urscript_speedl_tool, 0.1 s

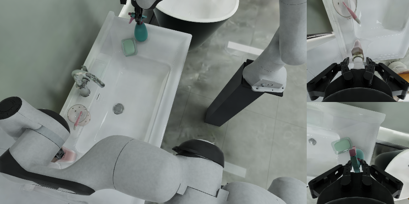R -74 840 777, -5 100 1, 12 0 99, 28. L -385 780 87, -9 97 -22, 91 0 -41, 60. Camera 963, 0 94 35, 100 0 0

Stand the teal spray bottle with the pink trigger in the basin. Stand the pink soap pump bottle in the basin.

speedl(in_tool([-0.036, 0.011, -0.073, 0.00, 0.00, 0.00]), a=5) # right
rq_move(255) # right
speedl(in_tool([0.000, 0.000, 0.000, -0.02, -0.01, 0.02]), a=5) # left
rq_move(198) # left
